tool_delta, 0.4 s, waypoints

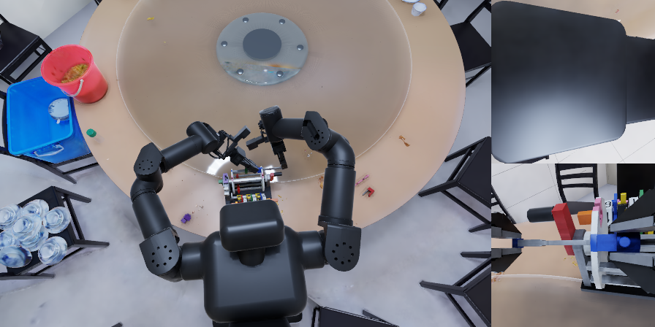R 154 1079 370, 32 69 -65, -7 70 71, 12. L 21 1081 355, 75 50 -43, 6 -70 -71, 18. Camera 1258, -2 94 33, 100 2 0

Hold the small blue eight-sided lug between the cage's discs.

R500500500499500500521 L500500500500500500482
